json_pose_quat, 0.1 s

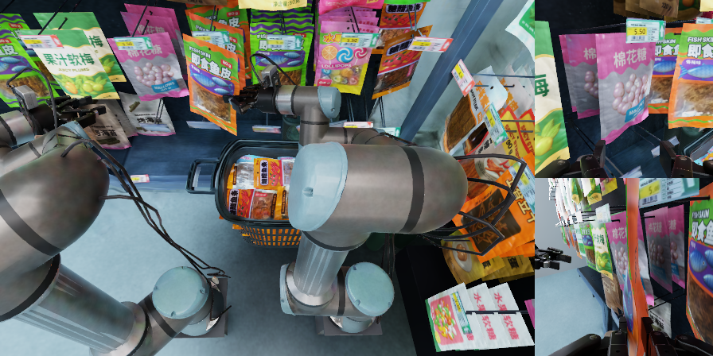R 516 122 580, 40 87 -29, 88 -45 -14, 18. L 483 499 585, 74 -59 -33, -62 -78 0, 59. Camera -154 24 1172, 55 -1 -84, -2 -100 0
{"right": {"position": [0.516, 0.122, 0.580], "rotation": [0.355, -0.708, -0.382, -0.476], "gripper": 0.018}, "left": {"position": [0.483, 0.499, 0.585], "rotation": [0.191, 0.769, -0.269, 0.547], "gripper": 0.059}}

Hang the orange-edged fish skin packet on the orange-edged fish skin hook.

{"right": {"position": [0.522, 0.121, 0.581], "rotation": [0.356, -0.707, -0.383, -0.475], "gripper": 0.000}, "left": {"gripper": 0.060}}
